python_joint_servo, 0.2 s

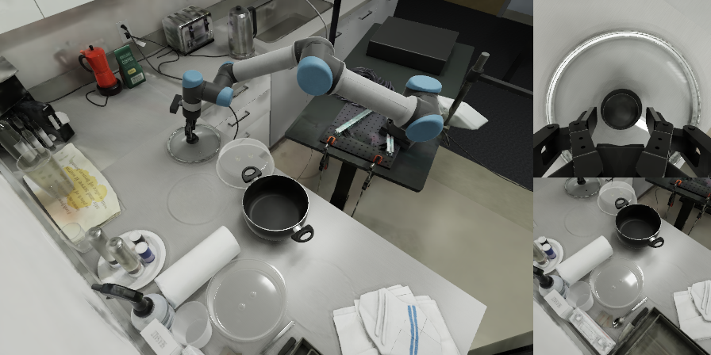R joints -235 -20 44 -126 -89 -6, 629 -668 80, 14 -16 -98, -76 -65 0, 56. Camera 1086 293 1048, -43 -44 -79, -72 69 0
arm.servo_j([-4.110, -0.353, 0.771, -2.196, -1.548, -0.099])
arm.gripper.move(0.056)

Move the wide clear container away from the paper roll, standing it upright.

arm.servo_j([-4.075, -0.527, 0.902, -2.162, -1.546, -0.168])
